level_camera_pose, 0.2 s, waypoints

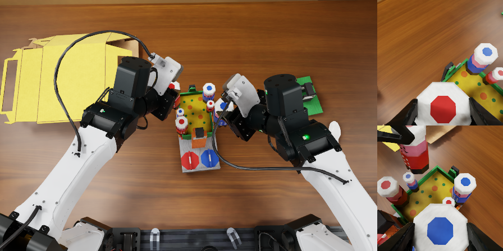R 89 706 275, -57 66 48, 66 1 76, 44. L -49 714 328, 44 69 57, 80 -1 -60, 44. Camera 917, 0 95 31, 100 0 0
R522677319443566548566501576044 L488679332544569557580499440044

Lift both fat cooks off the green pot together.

R531672322441562551564498577033 L477673332545564562580502440033
